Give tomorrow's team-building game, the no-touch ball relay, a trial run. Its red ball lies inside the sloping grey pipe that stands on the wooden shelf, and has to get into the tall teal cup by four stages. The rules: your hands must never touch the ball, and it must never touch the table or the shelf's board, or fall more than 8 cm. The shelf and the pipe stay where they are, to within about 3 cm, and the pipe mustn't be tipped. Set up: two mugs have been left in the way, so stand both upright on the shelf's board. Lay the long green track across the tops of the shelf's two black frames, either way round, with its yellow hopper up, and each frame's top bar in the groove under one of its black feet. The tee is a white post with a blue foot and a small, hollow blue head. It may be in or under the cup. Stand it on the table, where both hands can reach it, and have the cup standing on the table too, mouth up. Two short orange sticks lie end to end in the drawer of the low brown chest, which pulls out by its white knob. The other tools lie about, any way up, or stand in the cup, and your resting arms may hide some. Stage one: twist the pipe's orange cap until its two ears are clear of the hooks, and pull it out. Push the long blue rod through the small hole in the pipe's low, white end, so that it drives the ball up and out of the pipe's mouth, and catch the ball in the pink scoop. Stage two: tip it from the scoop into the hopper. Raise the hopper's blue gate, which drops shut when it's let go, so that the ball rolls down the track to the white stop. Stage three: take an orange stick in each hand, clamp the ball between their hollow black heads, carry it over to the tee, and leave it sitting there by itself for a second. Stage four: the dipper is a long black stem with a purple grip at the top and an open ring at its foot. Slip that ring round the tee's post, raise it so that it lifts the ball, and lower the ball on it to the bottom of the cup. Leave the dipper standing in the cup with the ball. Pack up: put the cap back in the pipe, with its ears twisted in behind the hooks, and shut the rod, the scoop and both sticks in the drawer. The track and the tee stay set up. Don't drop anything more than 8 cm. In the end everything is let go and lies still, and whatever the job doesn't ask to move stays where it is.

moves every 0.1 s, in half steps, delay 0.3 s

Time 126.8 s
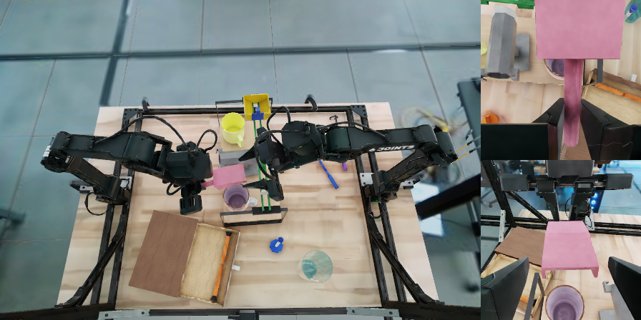C566 R499677319410541488487500599071 L471689315542591504514498401014

R488504500
R490504499
R492504498
R493502500
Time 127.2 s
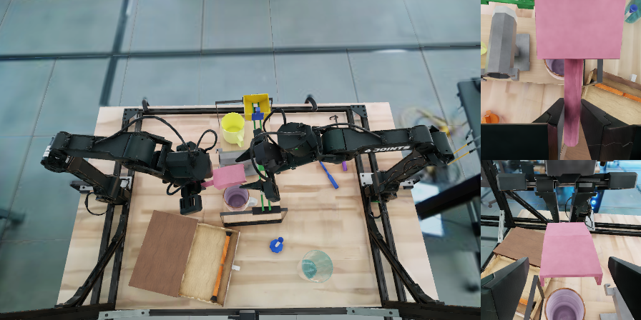C566 R497678319410541488487500599071 L471689315542591504514498401014

R492502498
R491504500
R490502499
R490504499
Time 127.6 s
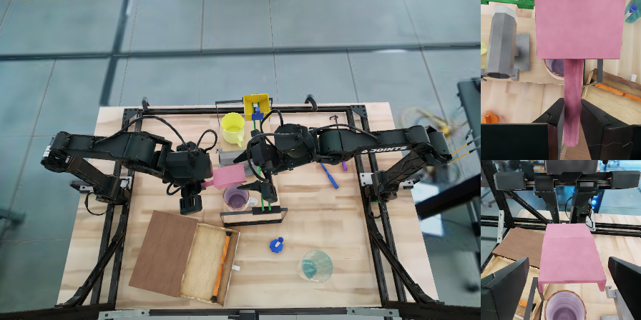C566 R495679318410541488487500599071 L471689315542591504514498401014

R492502498
R496502500
R495502499
R492502498
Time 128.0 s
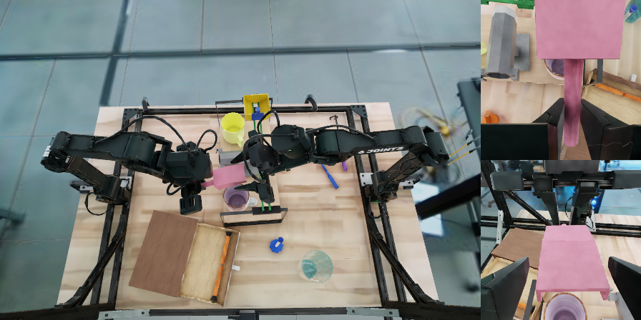C566 R493680318410542488487500599071 L471689315542591504514498401014

R491504500
R491504500
R495502499500498500460
R497502499500498500460
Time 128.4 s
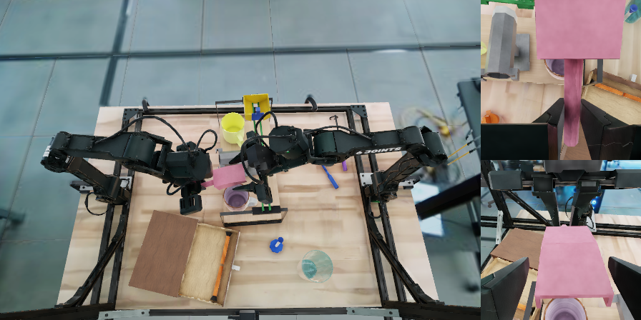C566 R492680318410542488487500599071 L471689315542591504514498401014

R500498500500500500460
R500500500500500500460
R498500501500500500460
R498502501500500500460
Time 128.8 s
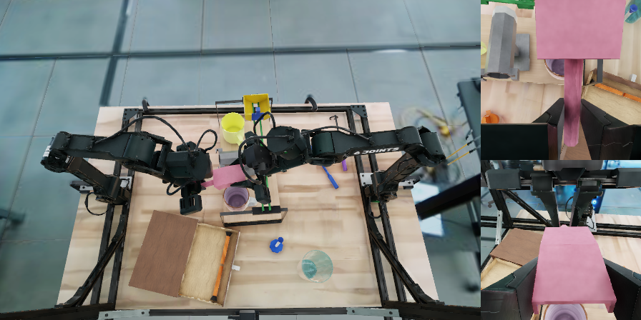C566 R491681318410542488487500599048 L471689315542591504514498401014

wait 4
L500500500500500500529
L500500500500500500529
L500500500500500500523
L500500500500500500505
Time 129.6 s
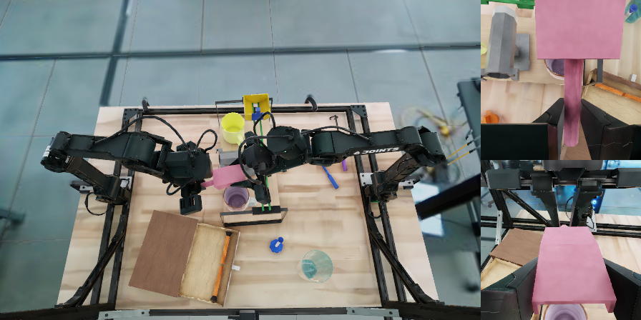C566 R491681318410542488487500599048 L471689315542591504514498401016

hold
hold
hold
hold
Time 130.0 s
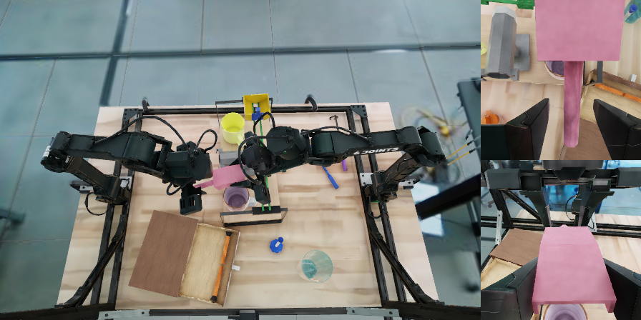C566 R491681318410542488487500599048 L471689315542591504514498401041

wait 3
R500498500535484505490
R500500500569468509490
R500500500588460512490
R500500500588460512490
R500502500587460510490
R501500502588460512490
R500498500586460513490
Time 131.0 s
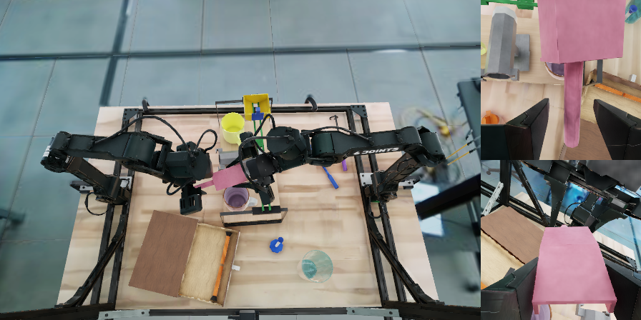C566 R491681319410542486464451579048 L471689315542591504514498401042

R500502500587460510490
R500500500587460510490
R500498500588460512490
R501500502586460513490
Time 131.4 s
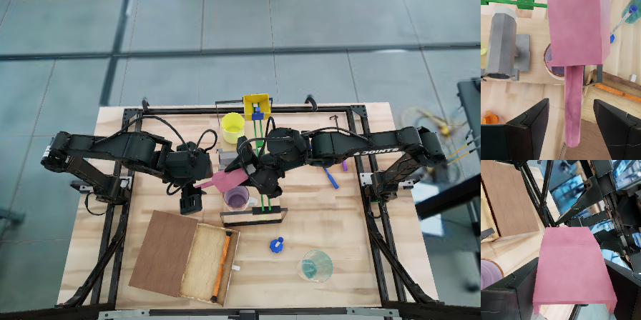C566 R491681320411543485454418533048 L471689315542591504514498401042

R500500500586458513490
R502498499588460512490
R502498499588460512490
R500500500552476507490
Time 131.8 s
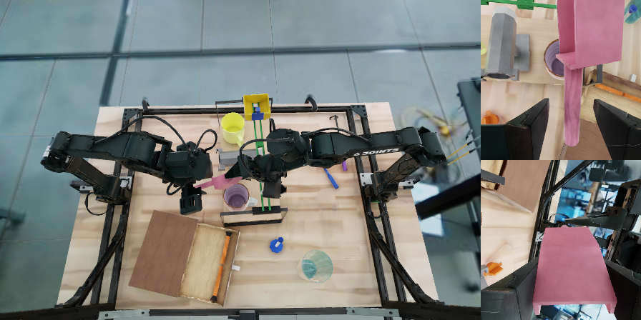C566 R491681321412545485461414467048 L471689315542591504514498401042

R500500500517492502490
hold
hold
hold
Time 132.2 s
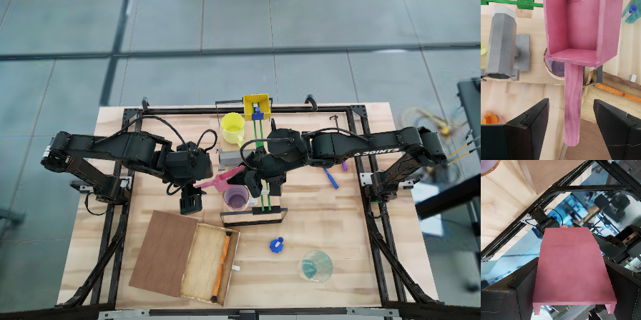C566 R491680321413547486479437425048 L471689315542591504514498401042

hold
L500500500500500500460
L500500500500500500460
L500500500500500500472
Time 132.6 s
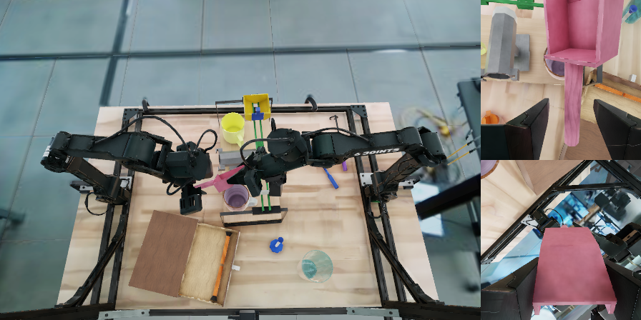C566 R491680321413547486478436426048 L471689315542591504514498401042

L500500500500500500487
L500500500500500500488
L500500500500500500488
hold
